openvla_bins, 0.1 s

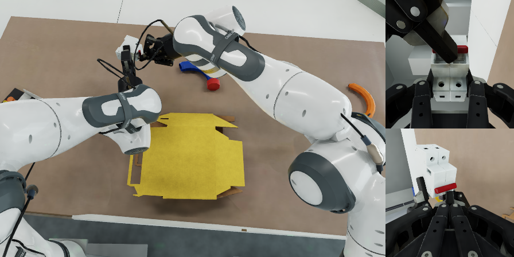R -158 -226 946, -81 15 57, 57 46 69, 0. L -210 -245 958, -16 -90 42, -2 42 91, 39. Camera 965, 2 -43 -90

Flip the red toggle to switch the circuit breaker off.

137 126 123 126 129 128 0 128 128 128 128 128 128 0
